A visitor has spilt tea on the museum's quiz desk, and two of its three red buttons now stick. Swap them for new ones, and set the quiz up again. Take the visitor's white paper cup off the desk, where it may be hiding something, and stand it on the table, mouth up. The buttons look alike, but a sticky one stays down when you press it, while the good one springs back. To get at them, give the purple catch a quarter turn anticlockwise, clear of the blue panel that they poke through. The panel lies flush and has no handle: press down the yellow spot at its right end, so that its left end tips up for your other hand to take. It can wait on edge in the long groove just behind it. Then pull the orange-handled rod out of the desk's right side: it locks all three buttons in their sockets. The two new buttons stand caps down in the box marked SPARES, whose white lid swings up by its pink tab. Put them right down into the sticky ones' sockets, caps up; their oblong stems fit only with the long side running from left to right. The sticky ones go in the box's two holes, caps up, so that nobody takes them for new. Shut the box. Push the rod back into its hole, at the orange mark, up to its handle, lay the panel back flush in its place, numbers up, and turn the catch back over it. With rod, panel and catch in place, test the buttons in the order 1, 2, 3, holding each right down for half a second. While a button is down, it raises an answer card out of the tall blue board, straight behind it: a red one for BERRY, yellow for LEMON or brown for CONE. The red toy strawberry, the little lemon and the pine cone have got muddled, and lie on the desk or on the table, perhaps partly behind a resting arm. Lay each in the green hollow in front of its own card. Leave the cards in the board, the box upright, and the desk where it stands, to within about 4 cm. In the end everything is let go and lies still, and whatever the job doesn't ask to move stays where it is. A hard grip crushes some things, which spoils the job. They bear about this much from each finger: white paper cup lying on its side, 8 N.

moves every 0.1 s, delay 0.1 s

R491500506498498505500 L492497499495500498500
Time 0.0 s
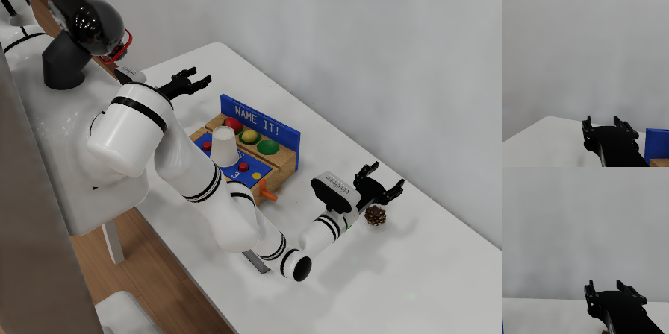C544 R572726469570500572572509431062e491679402 L462730571575495566565488425063e384684503

R483501511496496511500 L485494497489500496500
R477492518494494516500e567431514 L471491502484499494500
R473486521493493518500e557427516 L466491504483499494500
R467486524492491520500e544428518 L467490501482500495500
R467487524491491520500e531434517 L469491499482501496500e451472511
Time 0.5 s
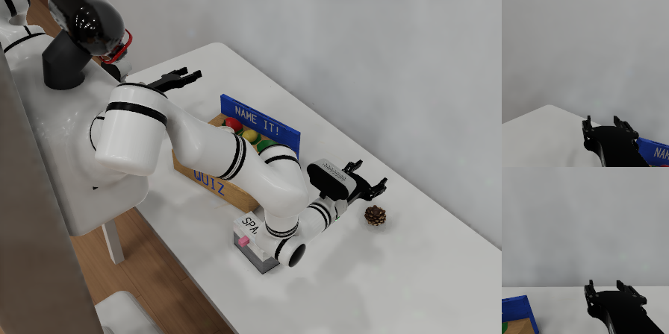C544 R562729475562520576574519435062e508661406 L454726568576503565562464430063e366676512

R473489522491492516500 L470490499482501497500e454469509
R474493520492492515500 L470491497481502498500
R471494520492492515500 L473490496481502499500
R470494520491491515500 L474490497482502500500
R482495513495494508500 L484494499489501500500
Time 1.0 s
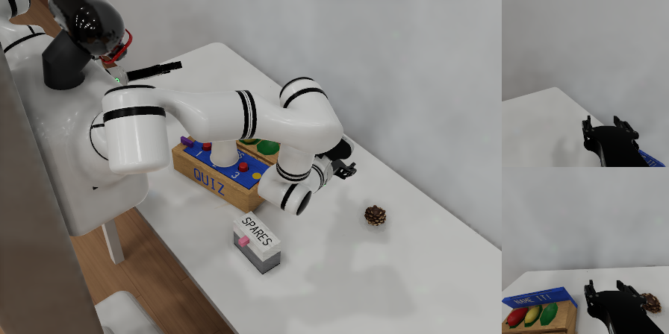C544 R545727485539549578575533442062e517635413 L443721565579519559556437446063e347661518

R483494512494494507500 L485495499490501501500
R473498514491493512500 L486493493484502501500
R480494514494494508500 L487493497489502502500
R481494513494494506500 L489493498490501503500e489472503
R472498512491494510500 L490493493486501502500e490467503
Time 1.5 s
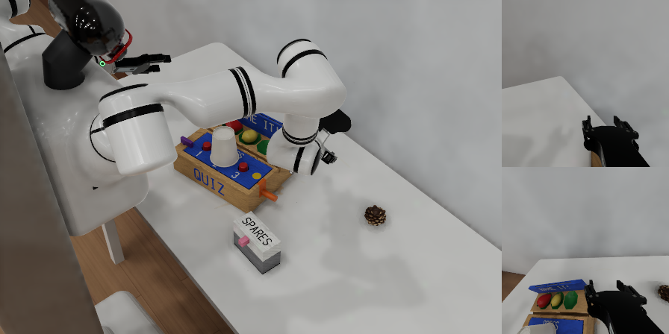C544 R534726491522563575574539446062e516622417 L437717563580532551555427459063e341645522

R476494514494494508500 L490493495489501502500
R479494512493494506500 L491494496490501504500
R474496510490494507500 L494493493487501504500
R474493512491494506500 L496491495489501503500
R475494508490495504500 L497491496490501504500
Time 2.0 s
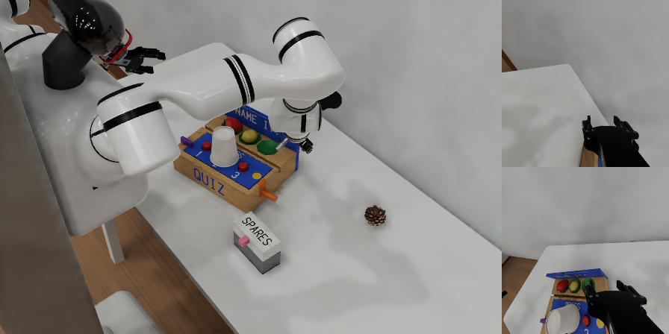C544 R519724498503575566573544447062e515615418 L434714559579545541557421477063e339630525

R474497504488496503500 L498491494489500505500
R469496505488497504500 L499489494489500505500
R480499503492498503500 L499494497493500503500
R477497503492499500500 L501494497494501503500
R472495502489501499500 L502493494490500504500
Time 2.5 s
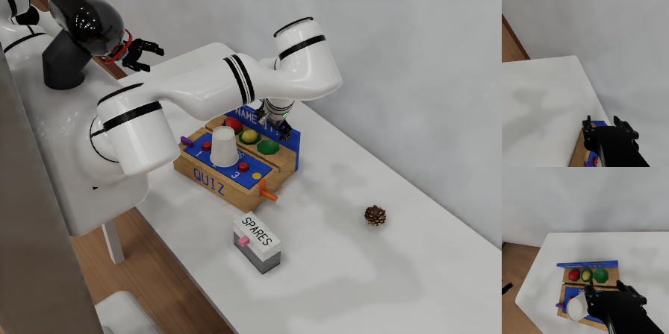C544 R507722501496585553573539444062e514614419 L433710556576557532562422492063e341616527

R460487509488497498500 L503490493490500505500
R473491507492498499500 L501494496495500504500
R475492502491501497500 L503493495493500505500
R471491498488505495500 L505491492488499506500
R467488503490502494500 L505490493491500506500
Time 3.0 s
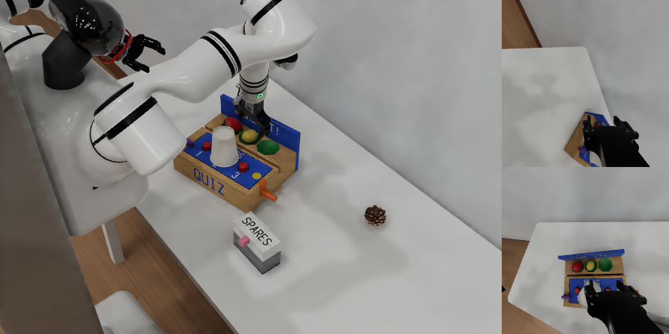C544 R494718502500593536571526435062e502606432 L435707552571567522567426507063e344608527

R469489501490504493500 L504493491490499507500
R468489496487508492500 L507491488486497508500
R474491499491504494500 L505492492490499506500
R479493499493503495500 L502497489487496507500
R482493495492507494500 L507495486484495509500
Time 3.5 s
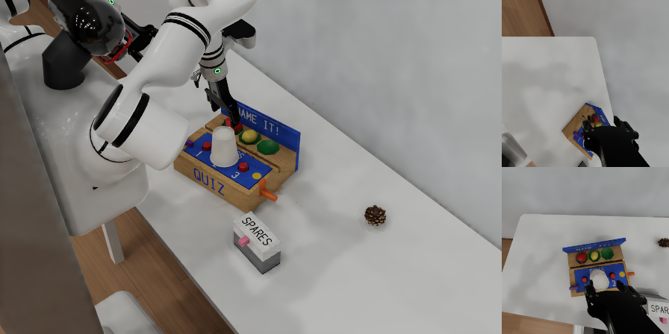C544 R480712502512597519566506425062e483600445 L438702548563577510574437523063e346604527

R484495499495504497500 L517485487485496509500
R493500499 L518484487485495509500
L519485484485495508500
L519487484486495508500
L513491489491498505500
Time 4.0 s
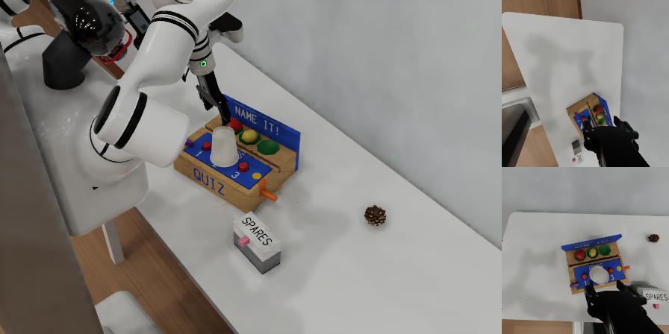C544 R476711501516598513562500422062e476601448 L444697541549587493579460547063e356603533

L512492490492499503500
L509494491491496504500
L511494491492496504500
L509495492494498504500
L506497494496499502500
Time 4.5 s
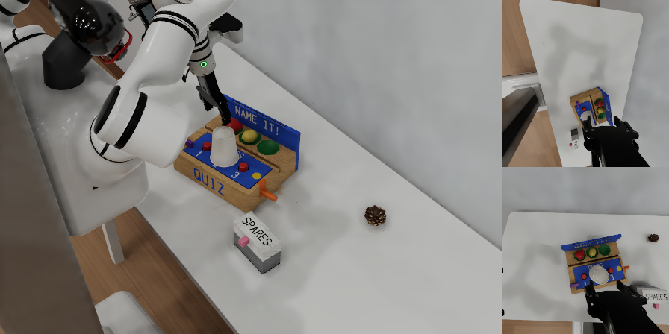C544 R476711501516598513562500422062e476601448 L449694537543589484578473557063e364605537

L505498495496499501500
L504498495496498502500
L506497494495497503500
L506496493495498503500
L504497496497499502500
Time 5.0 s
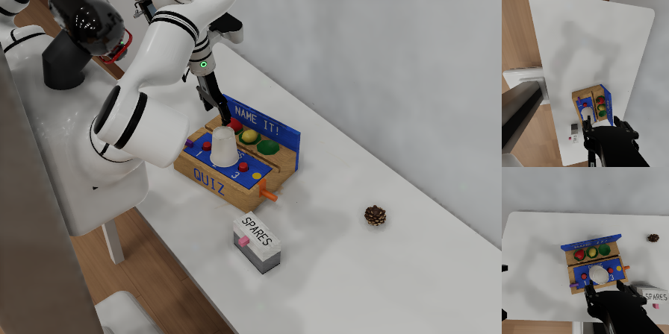C544 R476711501516598513562500422062e476601448 L451692535540589479577480561063e368606538

L502499497
hold
hold
hold
R502511500501500500500
R504523500
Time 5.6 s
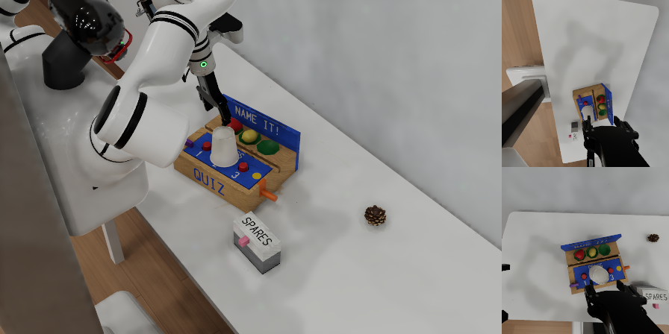C544 R476711501516598513562500422062e476601448 L452691535539589477576482562063e370607539

R504526499
R502522501501500500500
R501512502
R500511502
R502511503
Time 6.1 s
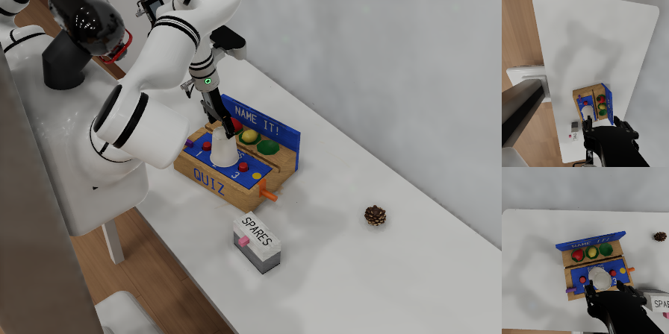C544 R478721501517598514562501422062e476606450 L452692534539589477576483562063e370607539

R502512502
R501507502
R500506502
R501506503
R501507502
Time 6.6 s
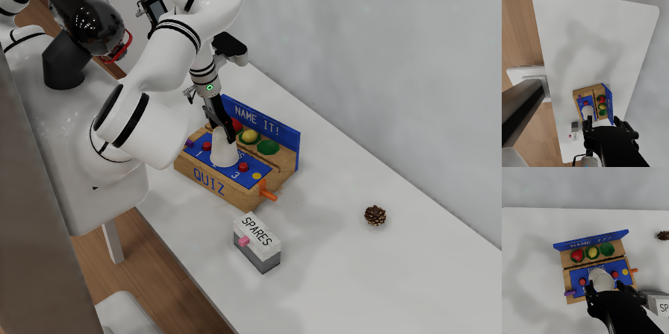C544 R479725501517598514562501422062e476609451 L452692534539589477576483562063e370607539

R501507502
R501507503
R501504502
hold
hold
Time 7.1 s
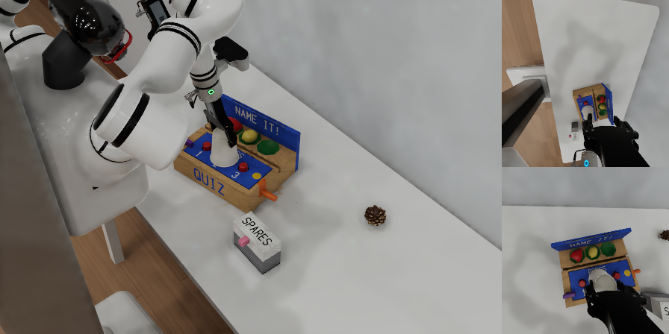C544 R479728502517598514562501422062e476612452 L452692534539589477576483562063e370607539

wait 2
R500500501500500500495
R500500501500500500495
R500500500500500500495
R500500500500500500495
R500500500500500500495
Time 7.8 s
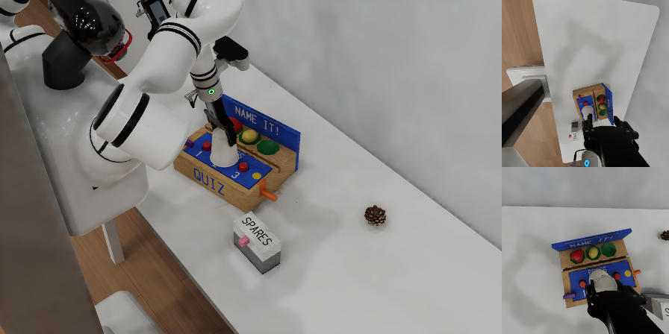C544 R479728502517598514562501422057e476612452 L452692534539589477576483562063e370607539

R500499500500500500495
R500500500500500500495
R500500500500500500495
R500500500500500500508
hold
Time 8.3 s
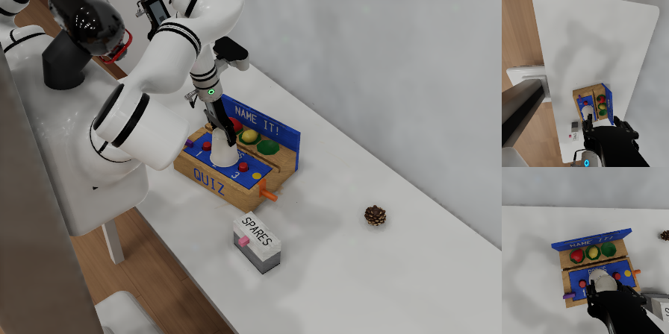C544 R479728502517598514562501422055e476612452 L452692534539589477576483562063e370607539

hold
hold
R500485500
R500470500
R501475503
R502474503
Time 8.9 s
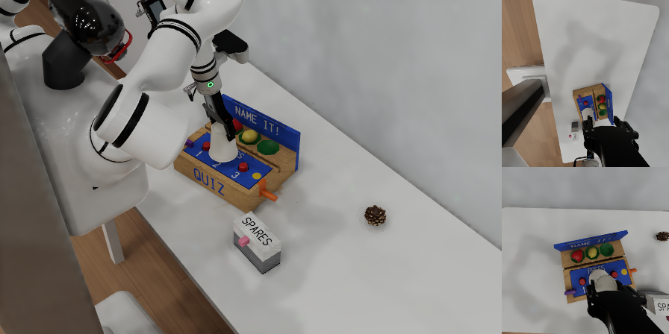C544 R479722502516598514562501422055e476608450 L452692534539589477576483562063e370607539

R500468500501500501500
R501471503
R501480503508500505500
R498486502513499510500
R500489502516500512500
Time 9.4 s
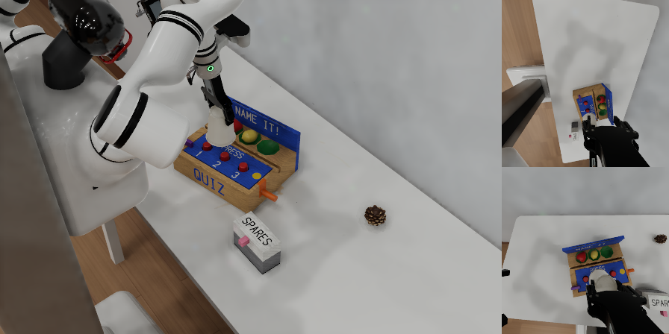C544 R478711502511597521563509423055e480599445 L452692534539589477576483562063e370607539

R500492503516500513500
R498496502516499513500
R500497502516500513500
R498497501516500514500
R498497502516500514500
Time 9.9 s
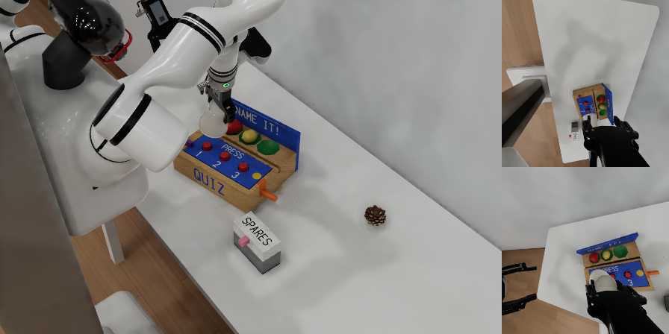C544 R477709504490588547558544431055e495595432 L452692534539589477576483562063e370607539

R499498501516500514500 L509500489
R500498501516500514500 L518500478
R502500500513501512500e533534472 L525498471
R504502498511502511500e525532475 L525499472
R502500499510501509500 L523499474
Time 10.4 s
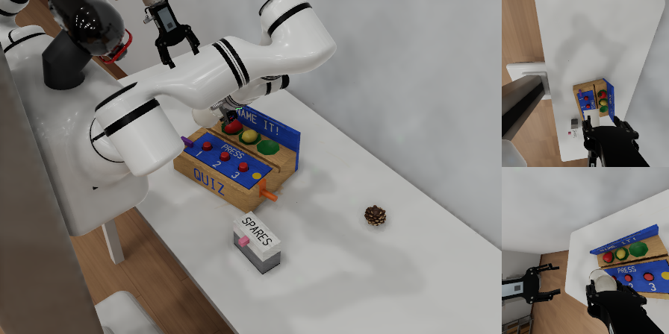C544 R475708505471568568546572448055e511607421 L458692526538590477576484563063e375606539

R502500499510501509500 L523499474
R501500500510500509500 L522498475
R500501500509500508500 L520498477
R500501500506500505500 L515499484
R499500500506500506500 L512499487
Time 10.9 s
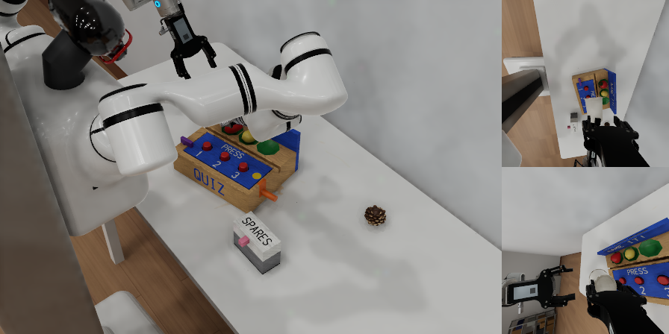C544 R476707505463551578535585461055e517620414 L468692514538589477576483563063e384605540

R500499500507500507500 L510499488
R500501499506500506500 L509499489
R499501500505500505500 L508500492
R499500500505500504500 L507500494
R499501499503500503500 L505499496
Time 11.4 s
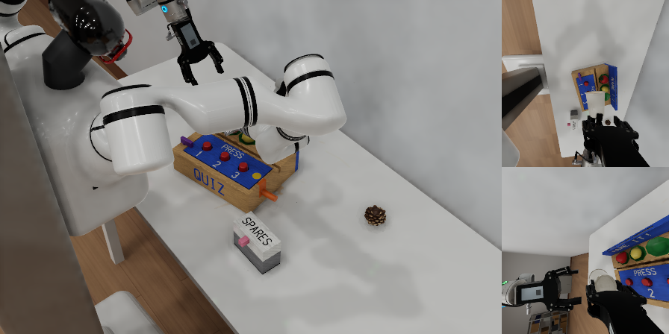C544 R476706506459539582527592470055e518628412 L472692509538589477576483562063e389605539

R500500500507500507500 L503499498
R502498501513500512500
R502501499515501514500
R500501499515501514500
R499501499513500512500
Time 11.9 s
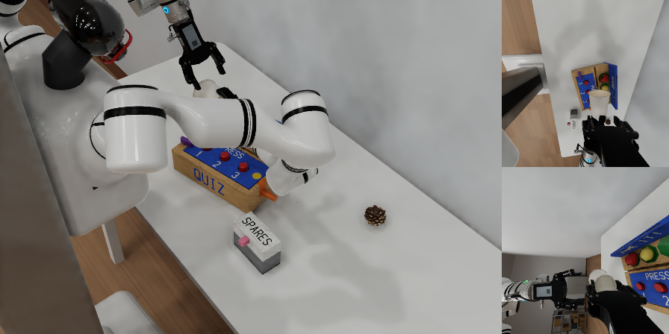C544 R479705506455516588511599488055e516643410 L472692508538589477577483562063e390605539

R499501499511500509500
R497501499506500505500
R496501499
R497500500
hold
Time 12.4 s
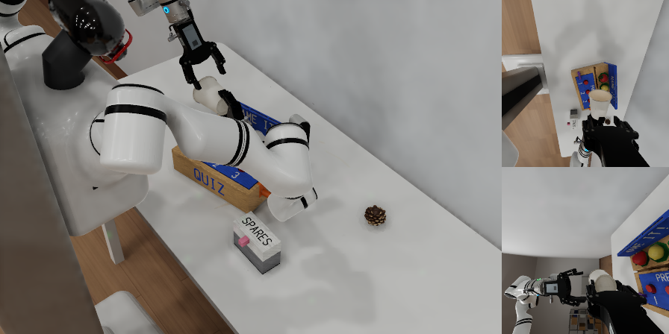C544 R478705506455500589501600500055e510657410 L473692509539589477577483562063e390605539

hold
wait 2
L504509499
L508519497500501499500
L509521495
L507518495
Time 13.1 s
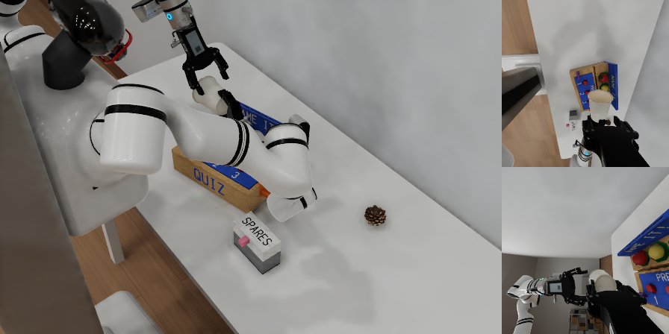C544 R478705506455500589500600500055e510657410 L475696508539589477577482561063e392607539

L504510497
L504509498
L505509499
L504510498
L503506498
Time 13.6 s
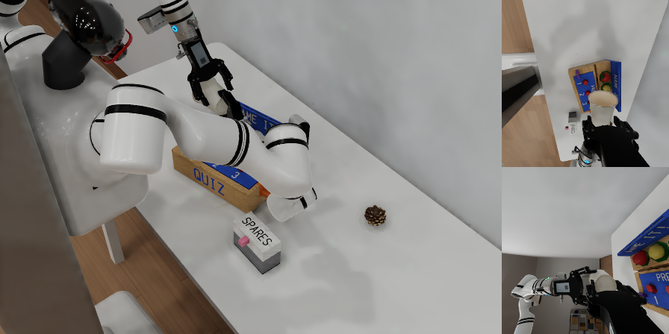C544 R478705506455500589500600500055e510657410 L477702506539589477577482561063e395611540

L503505499
L503506499
L504506499
L504506499
L503505499
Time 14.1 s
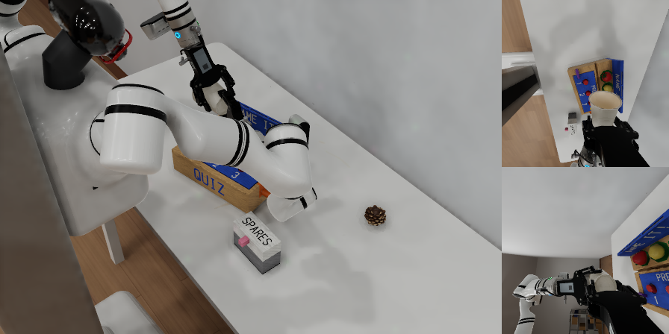C544 R478705506455500589500600500055e510657410 L478705505539589477577482561063e397613540

L501503500
hold
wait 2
L501500501500500500495
L501500500500500500495
L500500500500500500495
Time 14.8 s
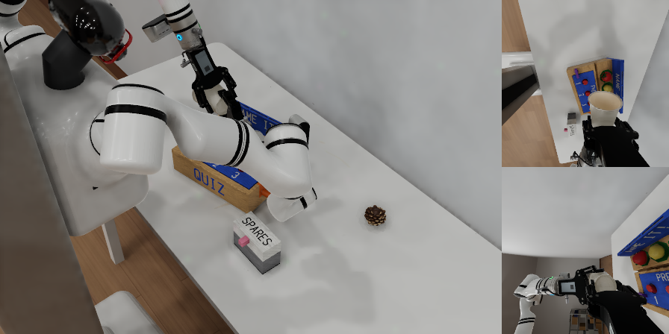C544 R478705506455500589500600500055e510657410 L479706505539589477577482561060e398613540

L500500500500500500495
L500500500500500500495
L500500500500500500495
L500500500500500500495
hold
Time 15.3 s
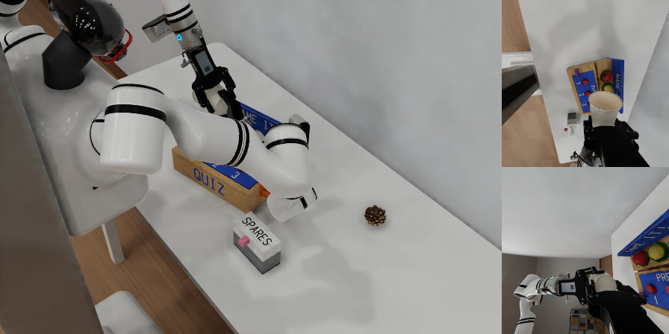C544 R478705506455500589500600500055e510657410 L479706505539589477577482561056e398614540

L500500500500500500508
hold
hold
hold
R500500500500500500514
R500500500500500500506
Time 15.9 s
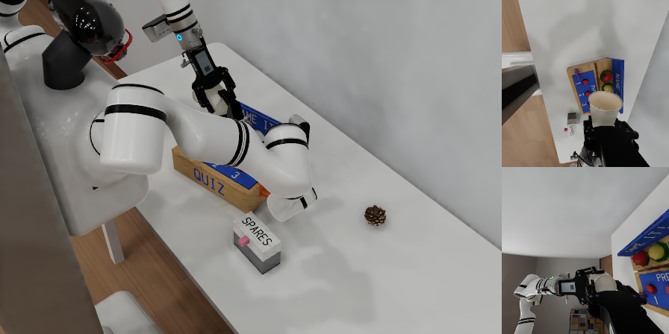C544 R478705506455500589500600500056e510657410 L479706505539589477577482561056e398614540

R500500500500500500505
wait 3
R501500498
R502500496
R504500493
R506500492
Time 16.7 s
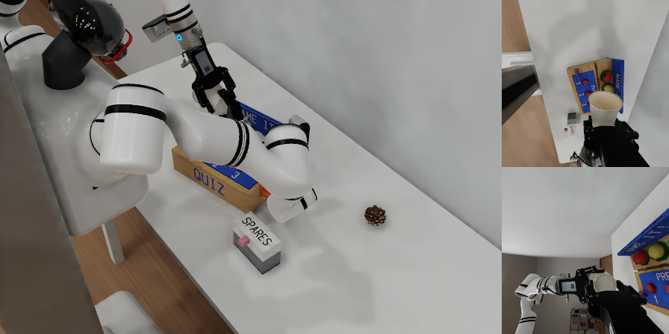C544 R478705505455500589500600500061e510657410 L479706505539589477577482561056e398614540

R508500488
R509500485
R512501480
R514501477
R511504485499498495500 L493502508503504498500
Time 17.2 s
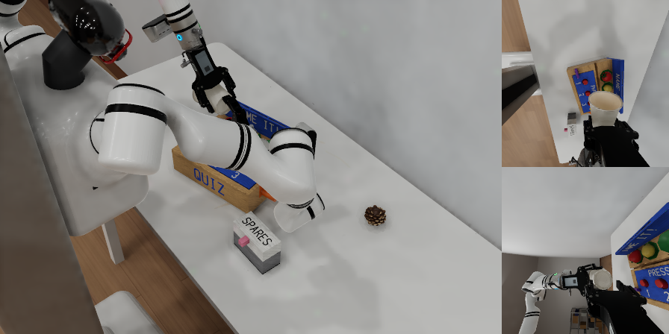C544 R482705498454500589500600500061e512656406 L479706505539589477577482561056e397614540

R507506494499495489500 L485505516505509495500
R504507500500492485500 L478507526507511493500
R504508501500491483500 L476508530508511491500
R503504501500495489500 L483506522505506494500
R502504501500495489500 L482507522505505495500
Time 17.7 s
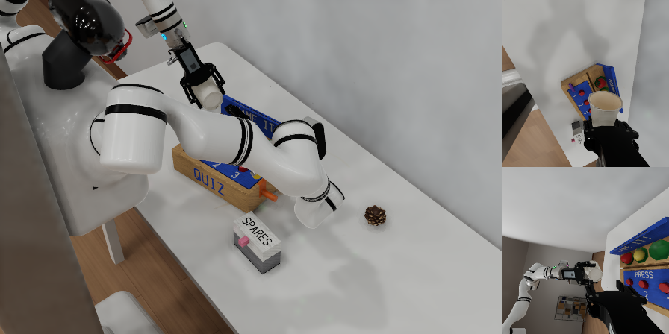C544 R484708495446510584519598500061e513653407 L471709513545587478584468544056e386615542

R503508500499493485500 L481506524508510492500
R504505501500494488500 L482507521506505495500
R505505501500494489500 L481507521506504494500
R503508500500493486500 L479506523509509491500
R501505502500494489500 L479508522506504495500
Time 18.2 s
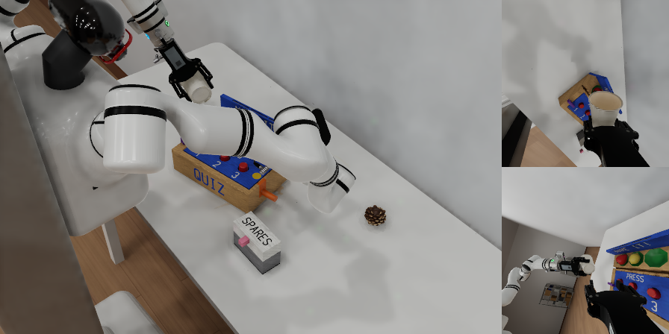C544 R484712495441522578538593503061e514648411 L464711523553583482584452525056e372618541

R503505501499494489500 L479509521506503495500
R504507500499493486500 L479507524509506491500
R504504501500495488500 L478509521506503494500
R503504501500495489500 L477511522506501495500
R504507500500493486500 L478509525510504493500
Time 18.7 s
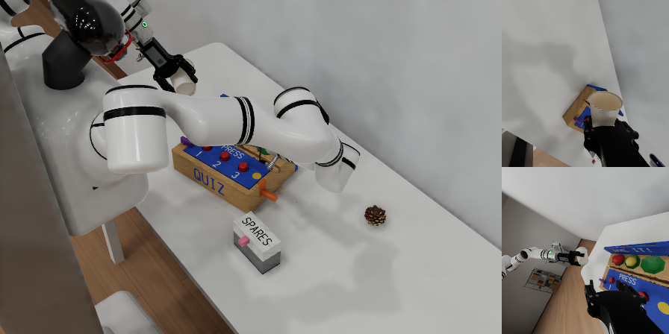C544 R485715495438534571555584507061e515642415 L455714534561578487579439508056e357623537

R504505502500494488500 L477511521507502495500
R504505502500494488500 L476513519507500496500
R503507500499493487500 L476512522511501494500
R503505501499494489500 L478512520509500495500
R504504501500494488500 L477513519509497497500
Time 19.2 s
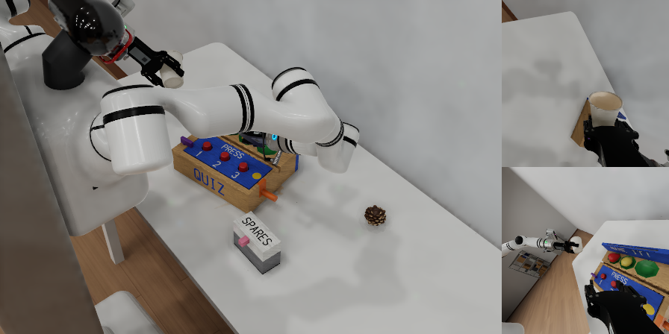C544 R485718494439548563569571513061e514636419 L445718546569572498572431489056e344631529

R504507500500493485500 L476513521513498497500
R504504501500494488500 L481510518511498497500
R504504502500493487500 L480512518511496499500
R505508501500492484500 L478512522515496500500
R504508501500491482500 L476512524518495502500
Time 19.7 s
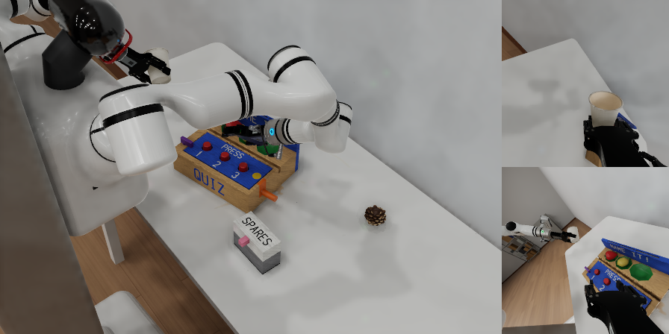C544 R486722494444561556581554522061e513628423 L435723556572568516569432475056e336637521

R505508501499491482500 L478512521518493503500
R505507502499491482500 L482507522519494504500
R505507502500490482500 L487496534522494505500e519488521
R504507501500490482500 L490497530520493505500
R505507501500491482500 L489505518516492506500
